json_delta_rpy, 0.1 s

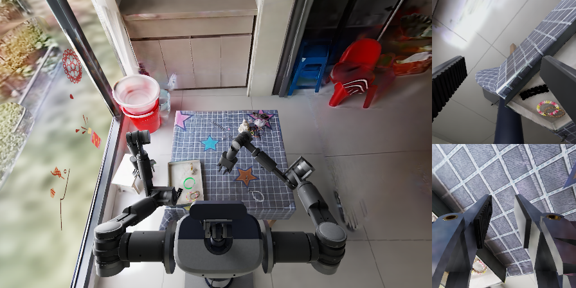R 510 -23 77, 3 21 -98, -49 -85 -20, 25. L 446 413 159, -9 -1 -100, 66 -75 -5, 74. Camera -157 -2 1401, 55 1 -84, 0 -100 -1

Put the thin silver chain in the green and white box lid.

{"right": {"position": {"x": -2.2, "y": -29.5, "z": -2.0}, "rotation": {"roll": -2.4, "pitch": 0.2, "yaw": 4.4}, "grip": 0.36}, "left": {"grip": 0.98}}
